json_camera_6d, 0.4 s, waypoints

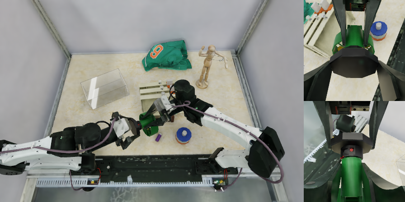R -30 85 736, -90 42 -12, -43 -87 24, 32. L -71 102 722, 83 -31 46, 47 84 -27, 70. Camera 952, -3 -50 -87
{"right": {"position": [-0.030, 0.085, 0.736], "rotation": [0.005, -0.269, -0.963, -0.432, -0.869, 0.241], "gripper": 0.032}, "left": {"position": [-0.071, 0.102, 0.722], "rotation": [0.302, -0.440, -0.845, 0.466, 0.842, -0.271], "gripper": 0.070}}

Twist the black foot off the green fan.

{"right": {"position": [-0.029, 0.085, 0.737], "rotation": [0.004, -0.274, -0.962, -0.433, -0.867, 0.245], "gripper": 0.000}, "left": {"position": [-0.068, 0.108, 0.719], "rotation": [0.119, -0.713, -0.691, 0.510, 0.641, -0.573], "gripper": 0.030}}
